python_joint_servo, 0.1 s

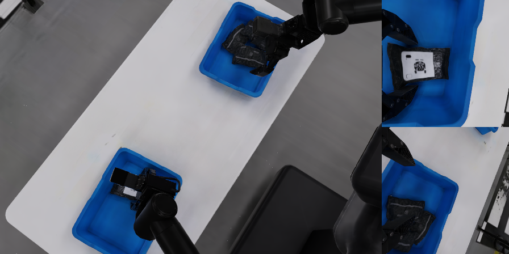R joints -45 -73 63 -108 -74 44 -4, 457 -315 135, 44 25 -86, 50 -86 1, 104. L joints -36 28 -42 -67 89 39 53, 535 242 4, 36 12 -93, 29 -96 -1, 91. Camera 294 275 1298, 16 -23 -96, -83 -56 0
right.servo_j([-0.791, -1.274, 1.107, -1.882, -1.292, 0.761, -0.068])
right.gripper.move(0.104)
left.servo_j([-0.621, 0.482, -0.729, -1.175, 1.549, 0.687, 0.927])
left.gripper.move(0.091)

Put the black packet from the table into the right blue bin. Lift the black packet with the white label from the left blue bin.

left.servo_j([-0.621, 0.479, -0.732, -1.168, 1.544, 0.683, 0.920])
left.gripper.move(0.090)
